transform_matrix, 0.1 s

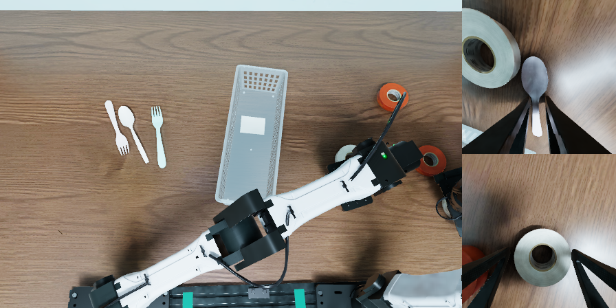R 208 -505 15, 9 -47 -88, -98 -21 2, 92. L 244 -225 15, 11 -1 -99, -95 -29 -10, 24. Camera 54 25 792, 34 0 -94, 0 -100 0
right matrix: 0.187 -0.979 0.085 0.208 -0.856 -0.205 -0.474 -0.505 0.482 0.016 -0.876 0.015; gripper: 0.092
left matrix: 0.288 -0.951 0.109 0.244 -0.956 -0.292 -0.013 -0.225 0.045 -0.101 -0.994 0.015; gripper: 0.024

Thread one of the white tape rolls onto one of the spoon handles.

right gripper: 0.089
left gripper: 0.020
